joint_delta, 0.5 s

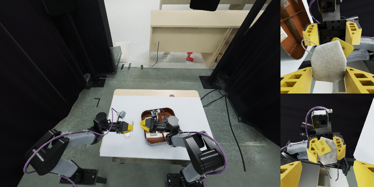R joints 19 96 27 70 -66 81, 262 -58 189, 8 100 0, 16 -1 -99, 69. L joints -30 92 32 50 60 -69, 239 8 184, 0 -100 -9, -21 -9 97, 41. Camera -46 -70 870, 63 4 -78, 4 -100 -2

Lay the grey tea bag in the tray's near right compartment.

R556536518534553527499 L500500498501500498496
